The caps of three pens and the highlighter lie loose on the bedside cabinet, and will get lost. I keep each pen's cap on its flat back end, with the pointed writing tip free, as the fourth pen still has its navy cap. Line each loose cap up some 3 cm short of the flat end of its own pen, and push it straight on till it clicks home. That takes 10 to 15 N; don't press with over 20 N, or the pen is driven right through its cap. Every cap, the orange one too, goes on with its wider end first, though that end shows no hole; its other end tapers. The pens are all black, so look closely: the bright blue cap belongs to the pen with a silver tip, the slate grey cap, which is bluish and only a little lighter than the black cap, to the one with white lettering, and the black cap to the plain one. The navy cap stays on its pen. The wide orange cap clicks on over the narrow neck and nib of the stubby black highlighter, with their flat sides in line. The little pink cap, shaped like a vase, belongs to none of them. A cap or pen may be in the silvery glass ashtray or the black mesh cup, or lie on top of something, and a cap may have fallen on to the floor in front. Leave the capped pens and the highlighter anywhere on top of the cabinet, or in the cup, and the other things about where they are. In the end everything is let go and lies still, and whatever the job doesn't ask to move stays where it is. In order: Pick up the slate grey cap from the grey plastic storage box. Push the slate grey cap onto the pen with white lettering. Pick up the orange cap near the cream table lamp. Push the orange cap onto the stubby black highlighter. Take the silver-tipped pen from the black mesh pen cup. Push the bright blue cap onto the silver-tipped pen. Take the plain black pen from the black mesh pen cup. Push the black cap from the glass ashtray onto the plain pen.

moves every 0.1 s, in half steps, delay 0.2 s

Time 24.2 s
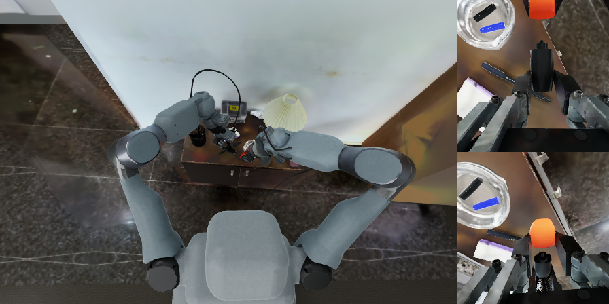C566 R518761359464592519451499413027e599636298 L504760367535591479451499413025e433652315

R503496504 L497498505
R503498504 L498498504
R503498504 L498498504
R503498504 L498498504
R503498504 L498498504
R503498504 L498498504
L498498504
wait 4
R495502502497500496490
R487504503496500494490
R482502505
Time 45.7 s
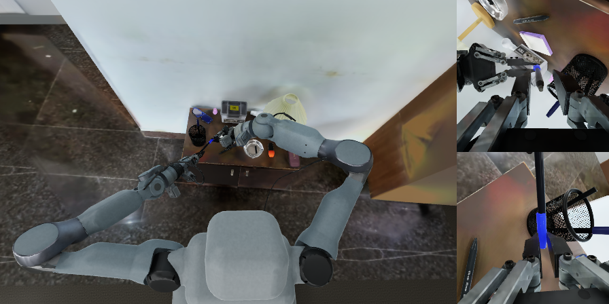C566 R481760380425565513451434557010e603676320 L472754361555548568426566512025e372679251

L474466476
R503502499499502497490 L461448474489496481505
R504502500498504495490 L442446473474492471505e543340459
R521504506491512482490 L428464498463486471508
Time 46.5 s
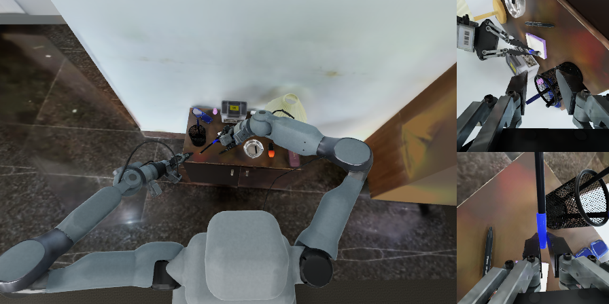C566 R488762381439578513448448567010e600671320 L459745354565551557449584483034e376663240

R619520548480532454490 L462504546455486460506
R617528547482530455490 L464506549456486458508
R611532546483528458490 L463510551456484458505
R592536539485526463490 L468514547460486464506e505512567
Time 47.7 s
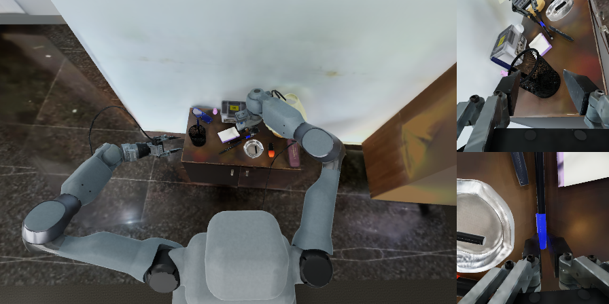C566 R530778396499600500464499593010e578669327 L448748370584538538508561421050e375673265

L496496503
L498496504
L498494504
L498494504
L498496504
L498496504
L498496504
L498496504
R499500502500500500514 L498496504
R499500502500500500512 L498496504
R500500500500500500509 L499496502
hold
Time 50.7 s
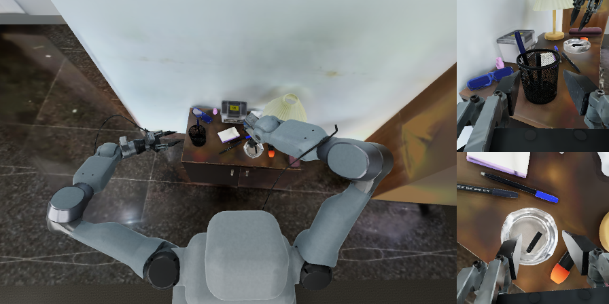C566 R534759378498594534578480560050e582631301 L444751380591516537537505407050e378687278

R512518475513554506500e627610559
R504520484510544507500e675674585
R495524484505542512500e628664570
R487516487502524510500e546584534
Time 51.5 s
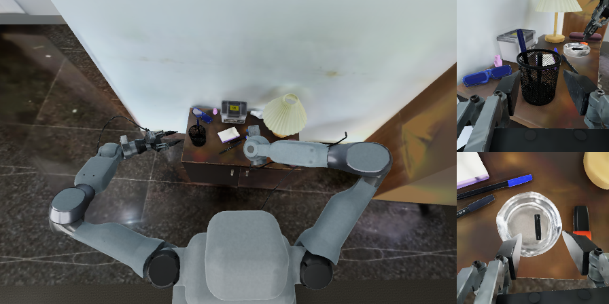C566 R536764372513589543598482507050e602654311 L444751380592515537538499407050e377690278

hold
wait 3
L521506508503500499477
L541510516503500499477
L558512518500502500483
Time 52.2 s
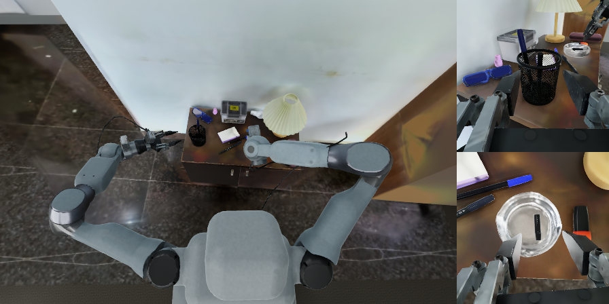C566 R537764372513589543598483507050e602654311 L444752381591514538539499408047e377690278

L561508517500502500495
L546506512e506512514
L535504506e503516508
L520500505
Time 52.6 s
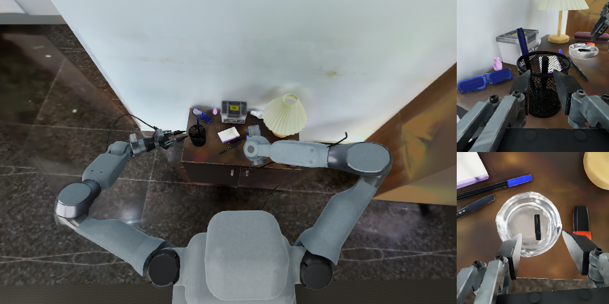C566 R537764372513589543598483507050e602654311 L453754385591515539539500408027e379691283

L513498500
L510498498498502499473
L508498497498502499473
L507498499501502498484
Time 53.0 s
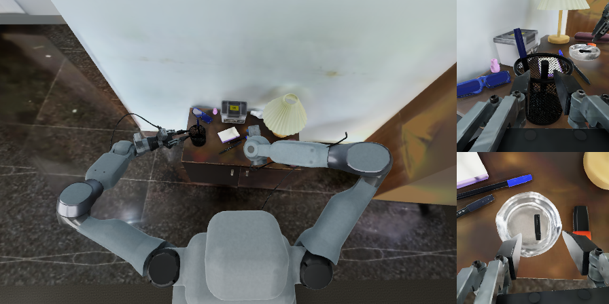C566 R537764372513589543598482507050e602654311 L456754386591514539539500408022e380693283

L506498501501502498494e499508497
L504498500500500500494
L503498499500500500494
hold
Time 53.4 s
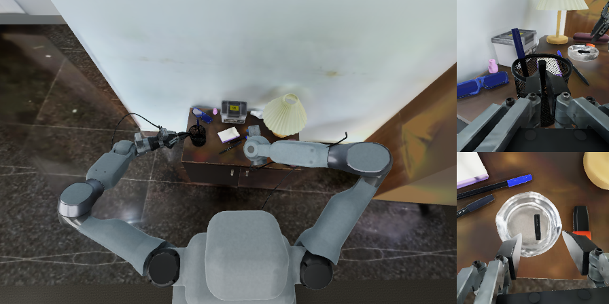C566 R537764372513589543598482507050e602654311 L457754386591514538538500408007e380693284

L504498497
L504498497
L504498497
L503498499
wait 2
L498474499
L495450497
L488412496
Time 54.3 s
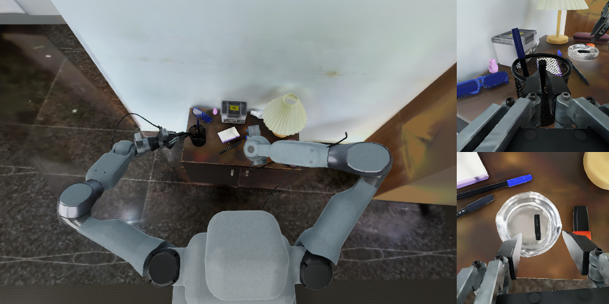C566 R537764372513589543598482507050e602654311 L457754386591514538538499408007e379693282

L486390493
L487382494504502500494
L490394493505504503494
L504436488516516521494
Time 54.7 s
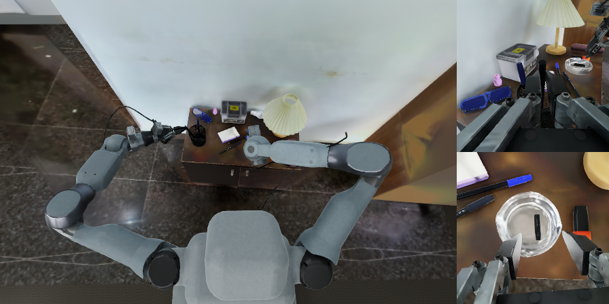C566 R537764372513589543598482507050e602654311 L454737385591514538538499408007e377688276

L513470487527528536494
L520486487529534541494
L520488487530534544494
L522490487531534545494e517470529
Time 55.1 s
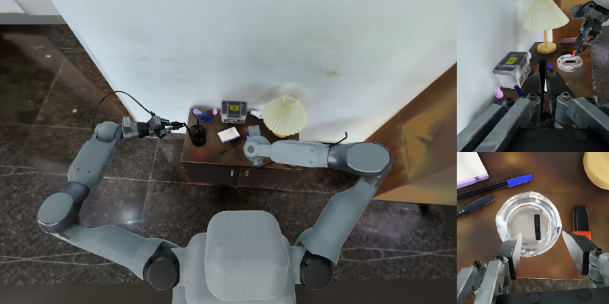C566 R537764372513589543598482507050e602654311 L455727381593527526523516404007e377683275

L525492486531534545494e518470527
L528496485531536542494
L532500480531538542494
L532508480530536544494
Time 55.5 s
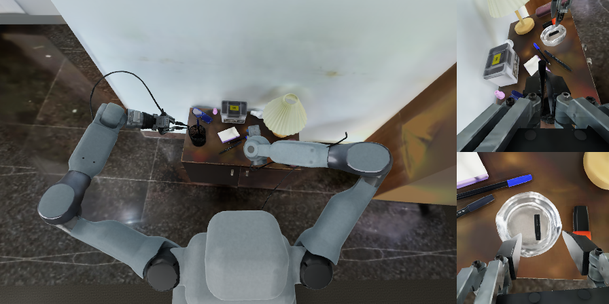C566 R537764372513589543598482507050e602654311 L459727378584553512489539408007e381677281

L535508479528536543494
L538512478528536543494
L536518478530536544494
L537524476530538544494
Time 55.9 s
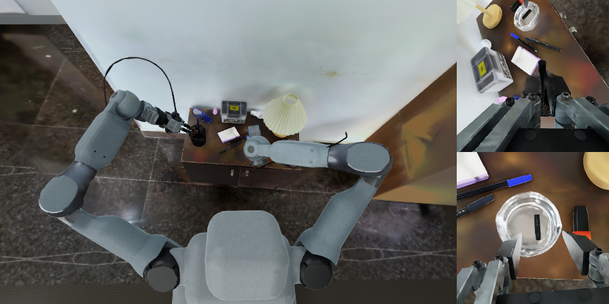C566 R537764372513589543598482507050e602654311 L465730374566575506453547425007e386668285

L539528475530538544494
L539536475528538543494
L539540475527538545494
L539548475527538545494
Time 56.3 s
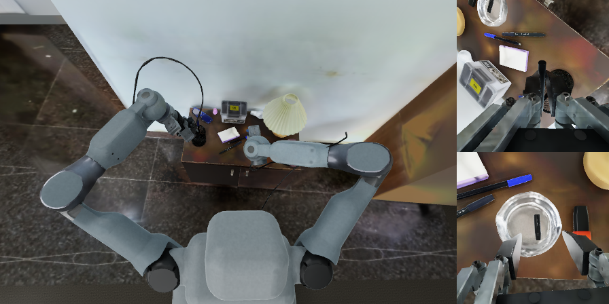C566 R537764372513589543598482507050e602654311 L470735371540591511422540451007e391660288

L540554473527538545494
L537570476527538545494
L536580478527538545494
L529602481516526530494
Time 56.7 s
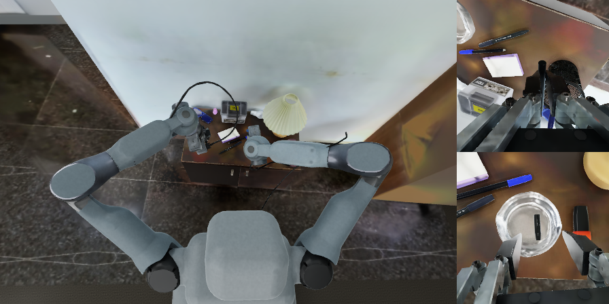C566 R537764372513589543598482507050e602654311 L477745369513596525404518481007e400654295

L526620484505516516494e540538560
L507614495501506507494e522552551
L503602499
L495574506
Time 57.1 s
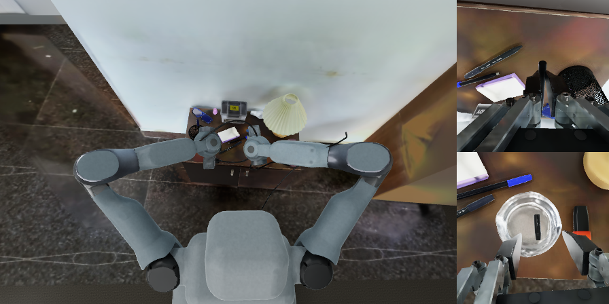C566 R537764372513589543598482507050e602654311 L482764367499594535400500498007e409656305

L491556509
L496526509
L498510504
hold
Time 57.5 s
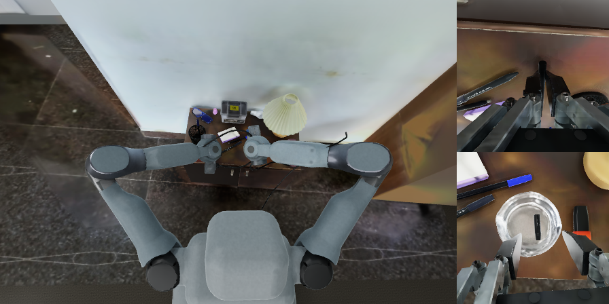C566 R537764372513589543598482507050e602654311 L482778368499594535400500498007e411663310

hold
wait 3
R501522503500500500469 L499500502500500500518
R504544506500500500469 L500500500500500500518
R506558505498502499478e512562526 L500500509503500499515
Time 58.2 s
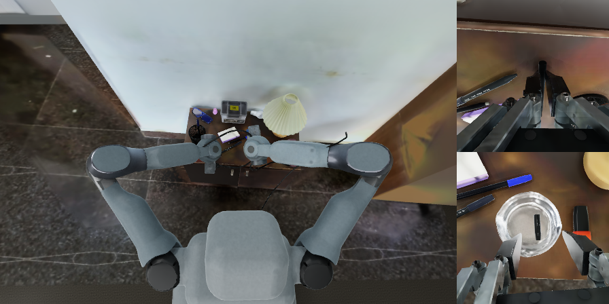C566 R537764372512589543598483508046e602655311 L482778369499594535400500498008e411663310

R503556508498502499494e516572526 L500500518506500501505
R500544504 L497502523509500500500
R499528506 L500504527511500501500
R499512506 L497506514
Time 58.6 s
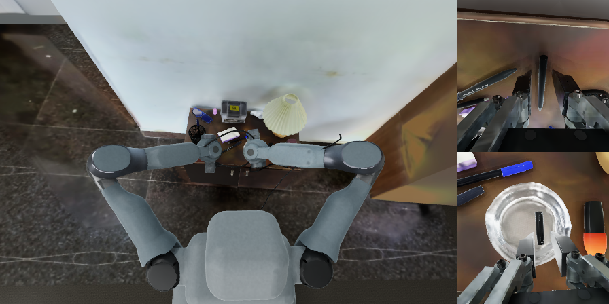C566 R538775373513590542598482507021e604664315 L482778371499593538400500498023e412664311

R501508503e516536504 L499504502
R500506500500500500479e519542503 L498504499498500499477
R499506497499500502479 L498504499498500499477
R499504497498500499488 L496504498500500500486
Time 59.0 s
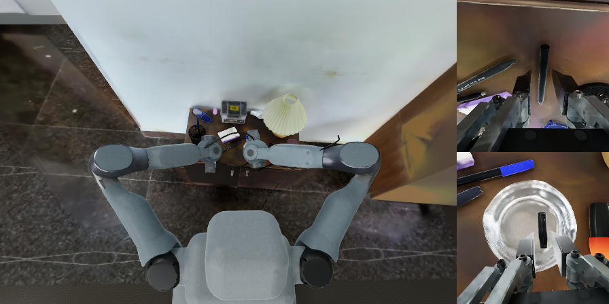C566 R537777374513589543598482507016e605669317 L482779374499591541400500498019e412664311

R501504498498500499490 L497502496500500500493
R501504498498500499490 L497502496497500501493
R499504497500500500490 L497502496497500501493
R499504497 L499502497
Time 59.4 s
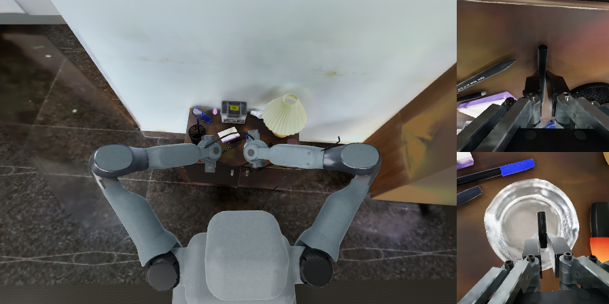C566 R537777374513589543598482507011e606671317 L482779375499591541400500499008e412664311

R500504496 L499502497
R500504496 L497502496
R502504496 L497502496
R502504496 L497502496
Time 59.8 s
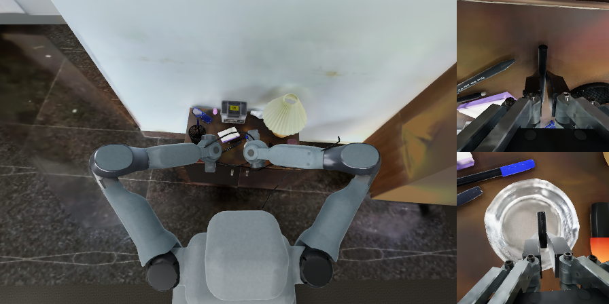C566 R537777374513589543598482507011e606671316 L482779375499591541400500499008e412664311

R502504496 L497502496
R502504496 L497502496
R502504496 L499502497
R501504498 L499502497
R498484495 L501482498
R496462494 L504460497
R479434483499500511490 L525428508504500484494
R462416472501502525490e549494464 L545412513503500468494
R443426449501502538490e566518457 L565424517503500453494
R425444431499504547490 L582442519503500444494
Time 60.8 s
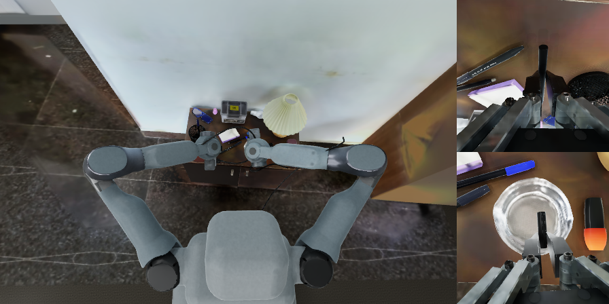C566 R536770371509591541599487507011e609669313 L485770374506592540400507498008e409662308

R416468422499502551490 L581470509502498443494
R417480425501502552490 L578484505501498445494
R434494440497502546490e553572466 L563496495499500453494
R445498457498502539490e544576470 L547500490501500458494
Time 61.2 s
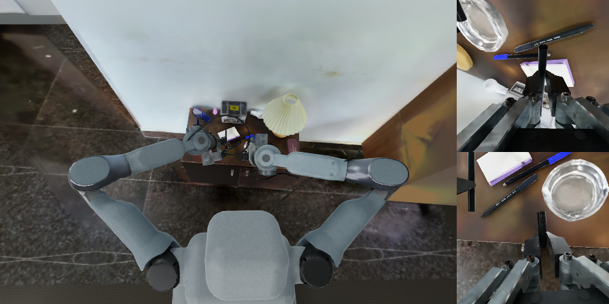C566 R521760358479589541598521503011e622675305 L501760377540582541411545498008e398668302

R463498484499504533490 L530500484501500467494
R478498500500502527490 L518502478499500475494
R492496512500502513490 L511498487501500485494
R499498506 L503498495
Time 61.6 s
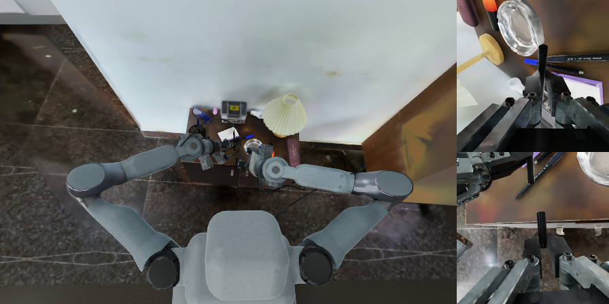C566 R511761350457581540588547501011e630686299 L510761375561568541426568498008e392678299

R497494505e500508500 L502496501
R497494505 L501494503
R497494505 L501494503
R499494506 L501496503
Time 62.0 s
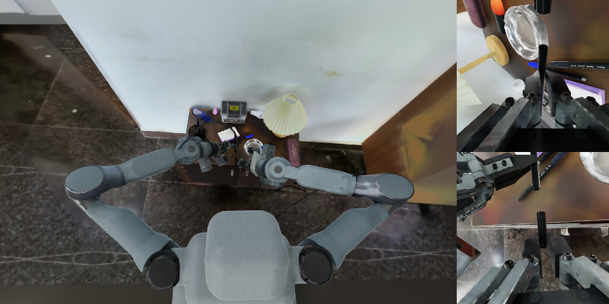C566 R511761351454580540587550500011e632688297 L510761373564565541429571498008e391680298

R499494506 L501496503
R500496504 L501494503
L501494503
L501494503
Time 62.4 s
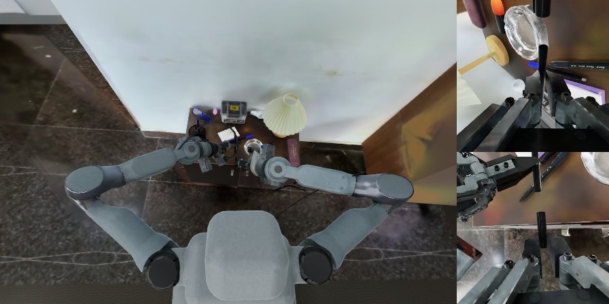C566 R511761351454579540587550500011e632689297 L510761373564565541429571498008e391680298

L501496503
L501496503
L501496503
L501496503
R497498501 L501496503
R496498500496498500490
R496498503
R500498509e501520503
R499500511e501526503
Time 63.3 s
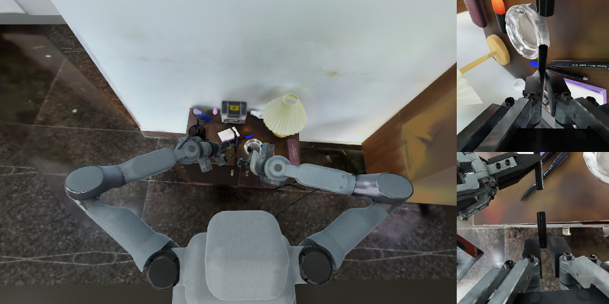C566 R510760351454580539587550500011e632689298 L511761374564565541430571498008e391680298

R498502513
R499502524
R498502530
R499500538
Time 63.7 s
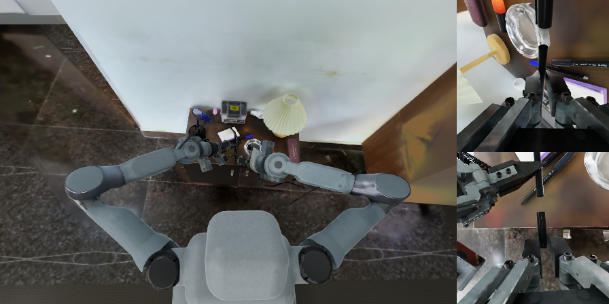C566 R510760354454580539587549500011e631692298 L510760374564564542430571498008e391680298

R498500539e493516510
R497500537e493518510
R498500535
R498500530
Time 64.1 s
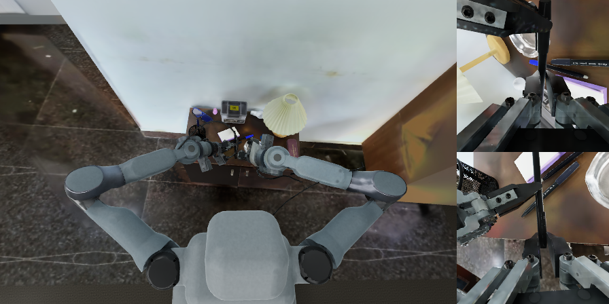C566 R510760361454580539587549500011e630693300 L510760374564564542430571498008e390680297

R499500533 L502500496
R504498529 L504500491
R506498523 L508500488
R508498520 L512500486
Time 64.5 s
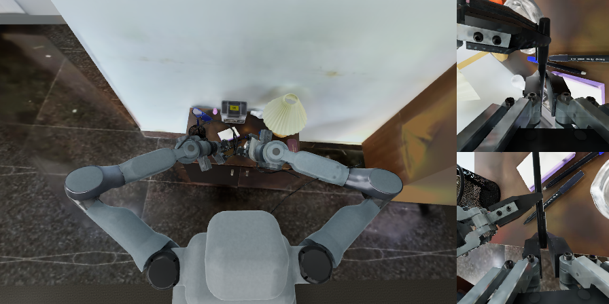C566 R509760365453580537587550502011e628694302 L509761376563565543429571498008e390680297

R509498518 L512500486
R510498498 L512500486
R508498479 L512500486
R506498483 L509500487
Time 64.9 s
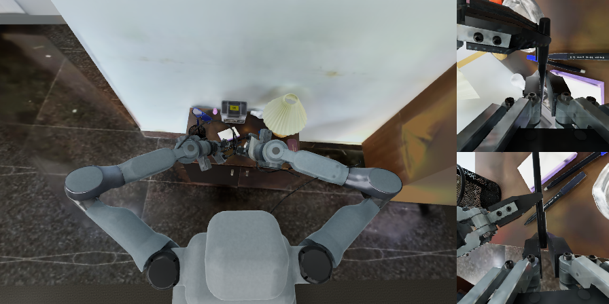C566 R509760365453580537587550502010e628694302 L509760376563564543429571498008e390680297

R502500492 L504502493
hold
hold
hold
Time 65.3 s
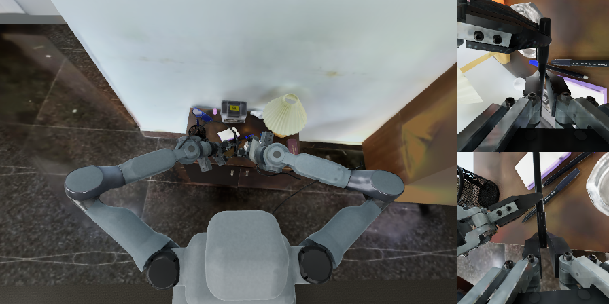C566 R510760363454580539587549500011e629694301 L510760374564564542430571499008e390680297

L500500500499500502522
L500500500499500502522
L499500502502500501517
L498500504502500501505
hold
L498500504
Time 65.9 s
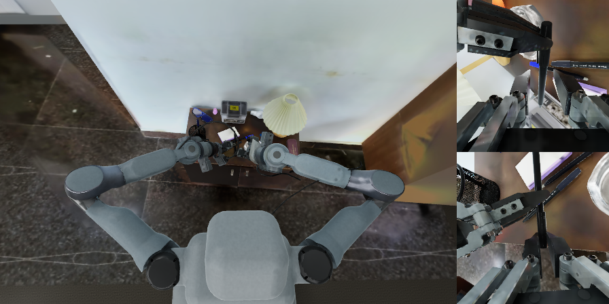C566 R510760363454580539587550500011e629694301 L511760373564565541429571499027e390680297

L498500504
L480486495
L465470485
R499500502503496495490 L435448474
R496502504503494490490 L417434461
R466510523506482474490 L400430459
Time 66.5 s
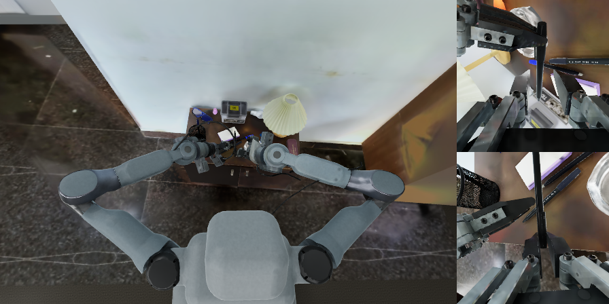C566 R510760363454580539587549501011e628693302 L506757370564565541429570499028e386679291

R442520545511474461490 L394432456
R417530564512468454490e358488610 L389436458
R413544575511470452490e337496600 L389438463
R422554566509476460490 L397444469
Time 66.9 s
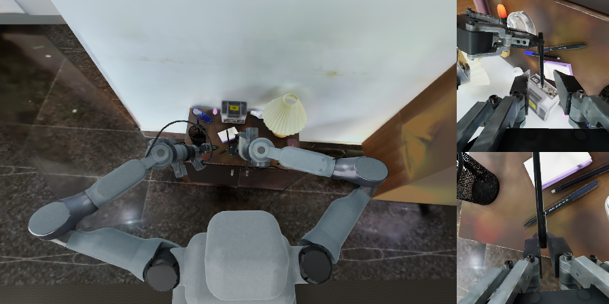C566 R502763368467587537594529517011e614690314 L486744361564566540429570499028e375682268

R444558555508480466490 L405448475
R473554536505490480490 L421460483
R487548518502496492490 L435468492
R498530508 L462482499
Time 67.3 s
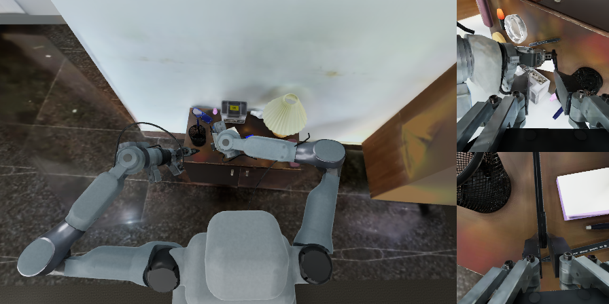C566 R487773379483591539594502535011e588690328 L466734352564566540429570499028e370692247

R497510501 L483492507
L493498505
L493498505
L493498505
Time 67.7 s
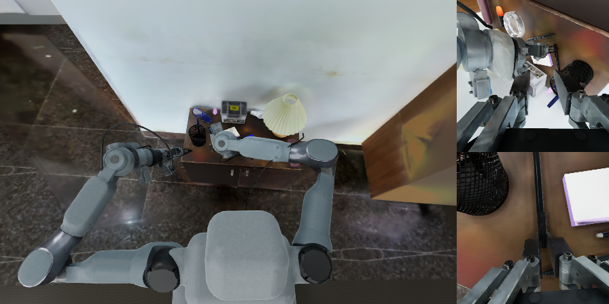C566 R487778381485591539594500535011e584693329 L461732351564565541429570499028e370696242

L493498505
L494498504
L496498503
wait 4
R498500499500500500514
R500500500500500500510
R500500500500500500507
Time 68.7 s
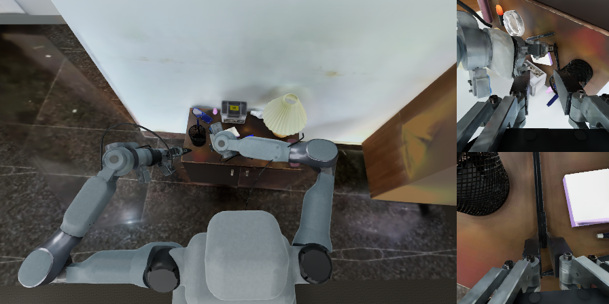C566 R487778381485591539594500535011e584692329 L460731352564565541429570499028e370696242

hold
hold
hold
hold
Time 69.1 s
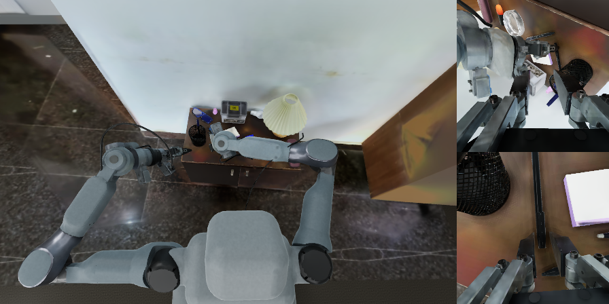C566 R486778381485591539593500536019e584692329 L460731352564565541429570499028e370696242

R505474489
R508446479
R508422475
R509416473
R508428479
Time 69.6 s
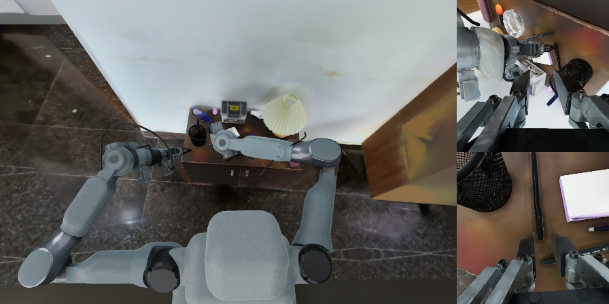C566 R488772378486591539594500535019e586689329 L460731352564565541429570499028e370696242

R505442485
R504470491
R501488498
hold
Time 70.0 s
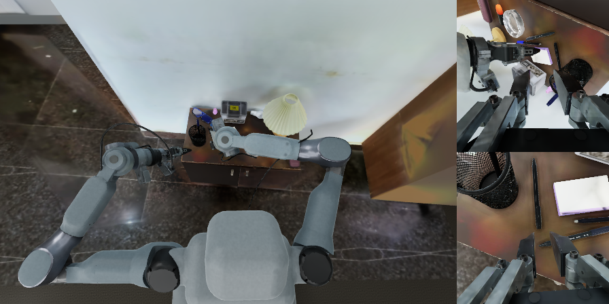C566 R489759374485591539593500536019e588682327 L460731352564565541429570499028e370696242

hold
hold
hold
hold
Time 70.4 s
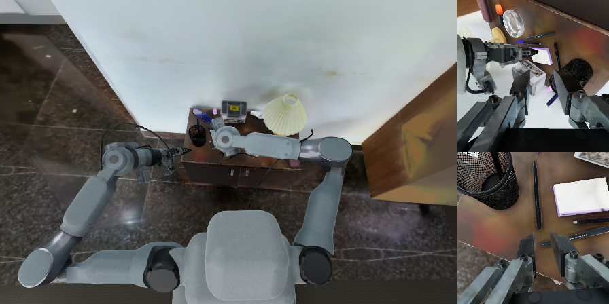C566 R489758374485591539593500536019e588681327 L460731352564565541429570499028e370696242

hold
hold
hold
hold
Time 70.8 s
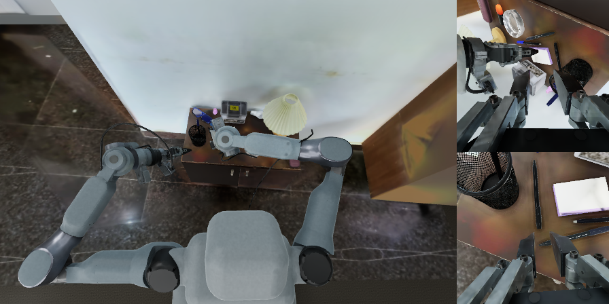C566 R489758374485591539593500536019e588681327 L460731352564565541429570499028e370696242

hold
hold
hold
hold
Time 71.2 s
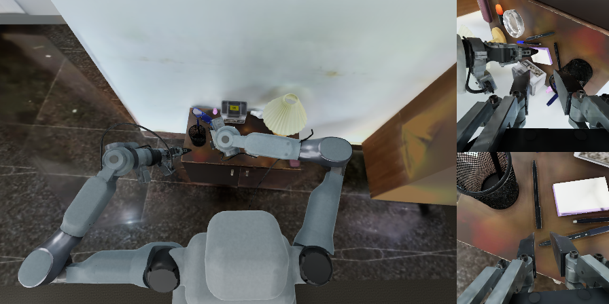C566 R489758374485591539593500536019e588681327 L460731352564565541429570499028e370696242

done
